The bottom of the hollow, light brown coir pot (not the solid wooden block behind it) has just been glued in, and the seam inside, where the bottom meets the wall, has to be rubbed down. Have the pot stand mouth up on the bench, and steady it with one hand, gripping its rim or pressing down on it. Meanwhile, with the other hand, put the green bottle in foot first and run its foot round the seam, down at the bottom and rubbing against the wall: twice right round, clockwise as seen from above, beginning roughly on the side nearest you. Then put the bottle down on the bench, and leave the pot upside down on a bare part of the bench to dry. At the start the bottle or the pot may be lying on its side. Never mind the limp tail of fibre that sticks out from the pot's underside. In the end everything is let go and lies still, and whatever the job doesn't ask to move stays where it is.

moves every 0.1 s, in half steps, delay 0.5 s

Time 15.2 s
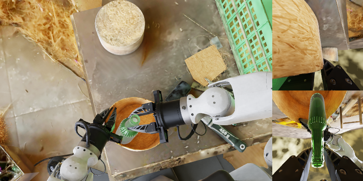C578 R495744278409539486511491401028e610665290 L483777294537544582408508537007e444690191

R499502509524506479490
R496496514514504476490
R494494522506504474490
R503494527499502474490
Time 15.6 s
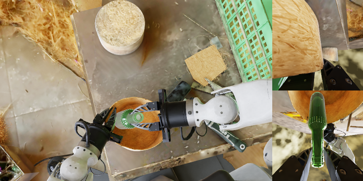C578 R497745280406534496509513401028e610666288 L483777294537544582408508537007e444690191

R512496530494502475490
R522498527491502481490
R526498520490502485490
R529502506489502487490
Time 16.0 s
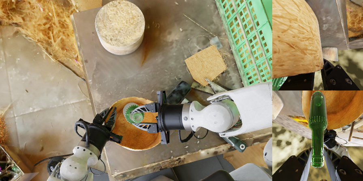C578 R497746281413549504509524403028e612664289 L483777294537544582407508537007e444690191

R531502495488502488490
R524500484487502490490
R518498478486502492490
R510500471486502496490
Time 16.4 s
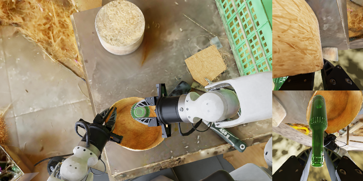C578 R499746285421562502512518402028e613660291 L484777294537544582408508537007e444690191

R504500470485500498490
R494500466483500502490
R486500469482502503490
R481502477483502506490
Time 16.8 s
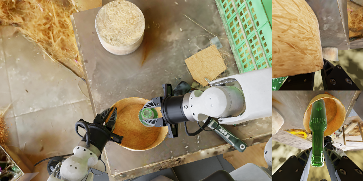C578 R505746283427569496511506401028e615656291 L484777294537544582408508537007e444690191

R477502484483500509490
R475500495484502511490
R477500500486502515490
R481500509491502520490
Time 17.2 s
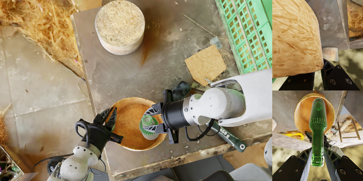C578 R505746278428568490511497401028e615656291 L484777294537544582408508537007e444690191

R482500510494502522490
R487500511501502522490
R490500513507502523490
R500502516512504523490
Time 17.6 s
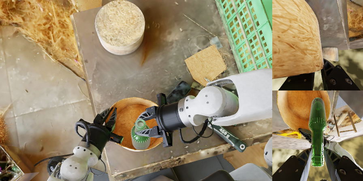C578 R499745274422560483510485402028e613660291 L484777294537544582408508538007e444690191

R508502518515504523490
R512504514521504519490
R513506510527506513490
R510506503528506503490
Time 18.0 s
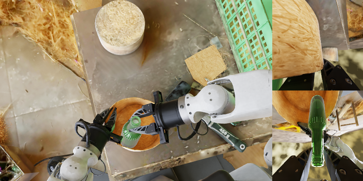C578 R495744276413546483512486402028e611664290 L484777294537544582408508537007e444690191

R505504499530504497490
R500500500526504487490
R498502508522506478490
R496496514512502475490
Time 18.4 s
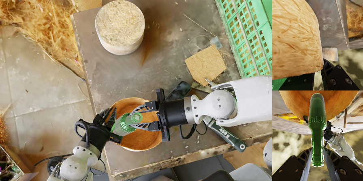C578 R496744280406533491510502401028e611666288 L483777294537544582408508537007e444690191

R496494523506502474490
R503494530499504474490
R511496532494504475490
R523498525491502481490
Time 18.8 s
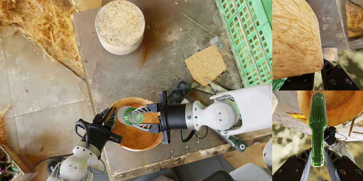C578 R497746281409541502508522403028e612666287 L483777294537544582407508537007e444690191

R527498518490502485490
R530500504489502487490
R529500494488502488490
R522500483486502492490
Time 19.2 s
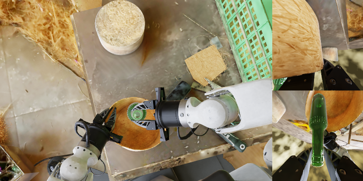C578 R498746283419558504511521403028e613662289 L483777294537544582408508537007e444690191

R516500477485500494490
R510500471486500496490
R504500470485502498490
R494500466483502502490
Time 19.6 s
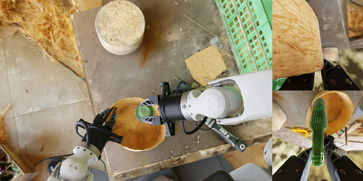C578 R503746285425567499511511401028e615658290 L484777294537544582408508537007e444690191

R487502467482500503490
R481502477483500506490
R478502487484502507490
R475500492484502511490
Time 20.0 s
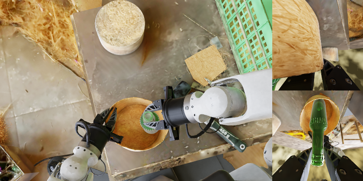C578 R505746280428569493511501401028e616656290 L484777294537544582408508538007e444690191

R473498498485500517490
R481500509491502520490
R482498510494502522490
R494504506497502512490
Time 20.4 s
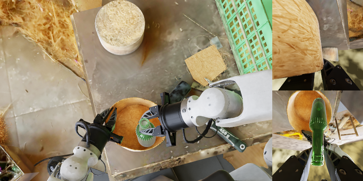C578 R502746275425565486510490401028e614659290 L484777294537544582408508538007e444690191

R501504503
hold
hold
hold
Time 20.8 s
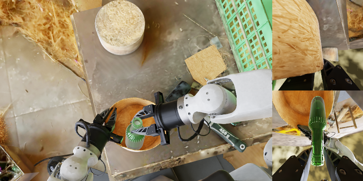C578 R497745275418555482511483402028e612662290 L484777294537544582408508537008e444690191

R502460501518502492490
R503420502540504484490
R504380509527500493490
R505366519508498502490
R516386544503504502490
R522398553502506501490
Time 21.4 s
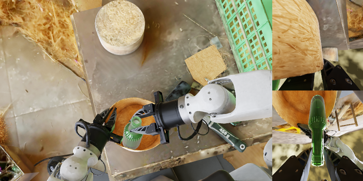C578 R497744276416552484510485402028e613662289 L484777294537544582408508537007e444690191

R539440576502514501490
R550472601503522502490
R563498614502526497490
R565502619502528497490
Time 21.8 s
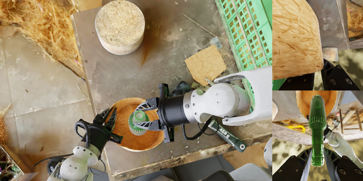C578 R499723279419558493508499400028e620647290 L483777294537544582408508537007e444690191

R565506619503528499490
R565508619503528499490
R562520615501528498490
R555530611503530499490
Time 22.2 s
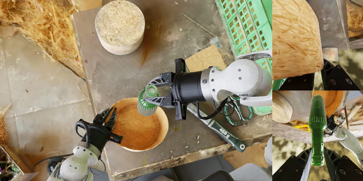C578 R507712296418558502496499400028e625632287 L484777294537544582408508537007e444690191

R549548606503530499490 L492486502490490473493
R545562601501530498490 L484472504479480448493
R542580594498532499490 L486490501476478442494
R537588591500534500490 L496512500475480439494
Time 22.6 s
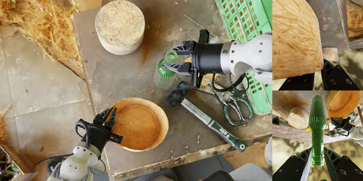C578 R520714319421558519476499403028e627627285 L484777294537544582408508537007e444690191

R532592579499530497490 L503530495473480440494
R529586573499528497490e476582502 L504532493472478442494
R522568553501520498490e481570493 L516528489470480441494
R522556534500514500490 L521522487469480442494
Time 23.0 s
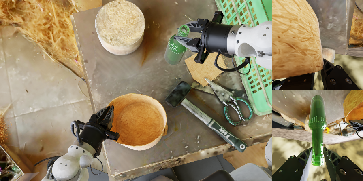C578 R529724340427558536456500410028e625633287 L481774295540542582410534526007e444690190

R514540520500506500490 L530514485469482442494
R506530510 L538506483468482440494
R504516505 L542502483467482441494
R503506502 L548500482466482443494
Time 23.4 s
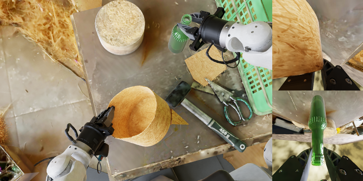C578 R534741355435558549439500421028e620648290 L482778294546539580433574502007e450693193

R502500501501500498533 L555498481466484443494
R502500501501500498533 L560496482467484441494
R514490492501500498527 L561496483464484442494
R526482483501502498508 L563496479463486444494
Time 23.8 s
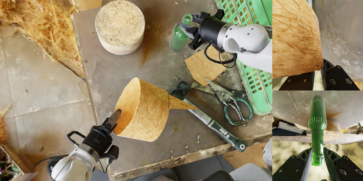C578 R535748358437558552436499423028e617655289 L487781292550537578467592478007e454695193

R545470466 L561494483463486444494
R556460452 L561496483463486444494
R567452445 L561494487462486445494
R571448438 L559498486461486444494
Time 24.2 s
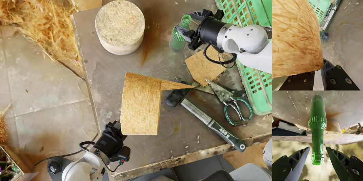C578 R535748358437557552436500423055e618654289 L498781287556534576516585450007e461697190

R545472459 L554496490460488446494
R517500482 L549498492459488448494
R505504496 L541498497459488448494
R505504499 L543500498457490447494
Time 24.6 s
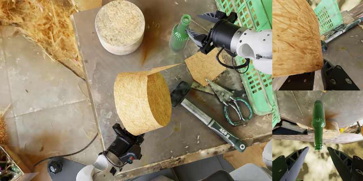C578 R544739352437557554435500424059e623643287 L511781284561531573553553433007e469699188

R505506499 L523500500475494471494
R505506499 L505498503494498494494
R507504500
R507504500
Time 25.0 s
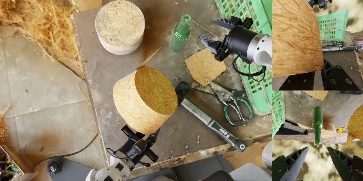C578 R551734346437557553436500423059e626632286 L520781282565528570571511430007e475699188

R507506500
R507506500
R507504500
R506504497
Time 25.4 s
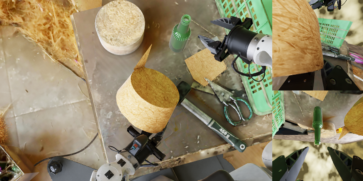C578 R550734346437557553436500423059e626632286 L526781282568526568573481434007e478700190

R506504497
R507506500
R507506500
R507506500
R505504499
R505504499
R505504499 L499508502
R505506499 L501518503
R505506499 L502522504499500497494
R505504499 L502522504
R505504499 L499514502498500499538
R505504499 L499506502497500501538
R505504499 L502500501498500499528
R504504500 L502500501500500500509
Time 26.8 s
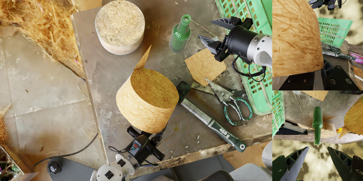C578 R551734346437557553436500423059e626632286 L526783282568526568573481434007e479700192

R504502500
hold
hold
L497518494499502509500
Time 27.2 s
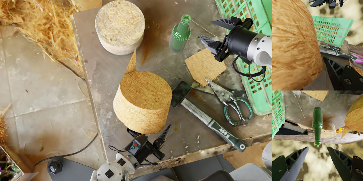C578 R551734346437557553436500424059e626632286 L526785282568526568573480434039e479700196

L493532489499504518500
L490538489500506521500
L487540490501506522500
L485538489501506522500
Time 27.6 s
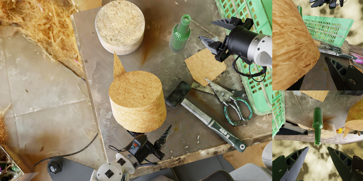C578 R551734345438558553436500424059e626632286 L526785283568526568573480435044e479700196

L488536488500506521500
L480528483498504515500
L473520475498504511500
L465512465499502506500
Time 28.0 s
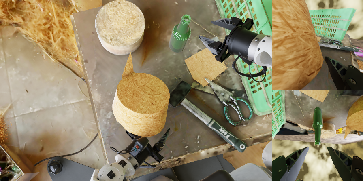C578 R551734345438558553435500424059e626632286 L524791280566534566573490432044e478700197

L465504461
L461500461
L461500463
L462498462
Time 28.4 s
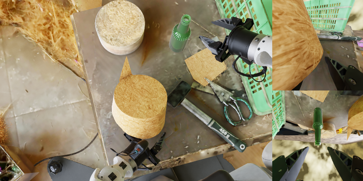C578 R551734345438558553435500424059e626632286 L522797278564542564571498430044e477700199

L461496461
L456474456497500505500
L453450454493500508500
L452418451492502509500
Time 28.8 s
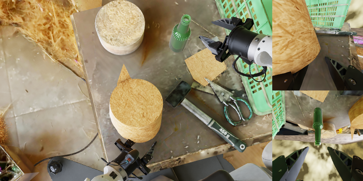C578 R551734345438558553435500424059e626632286 L513799269563544563571500429044e473699191

L451398453491502511500
L475430476496500507500
L502470501
L505496503
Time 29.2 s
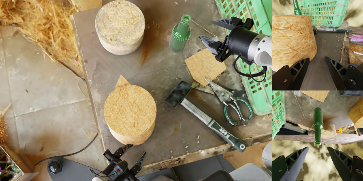C578 R551734345438558553435500424059e626632286 L505798261562547563571500430044e468698182

hold
hold
hold
hold
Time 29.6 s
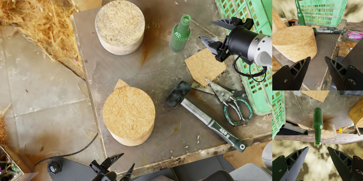C578 R551734345438558553435500424059e626632286 L495783252559555559571500429044e459687161

hold
hold
hold
hold
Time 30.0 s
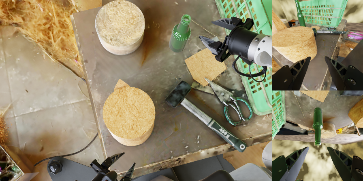C578 R551734345438558553435500424059e626632286 L496782252559554560571500430044e459687161

hold
hold
hold
hold
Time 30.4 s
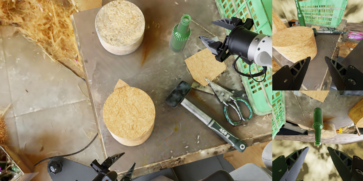C578 R551734345438558553435500424059e626632286 L496782252559554560571500430044e459687161

done
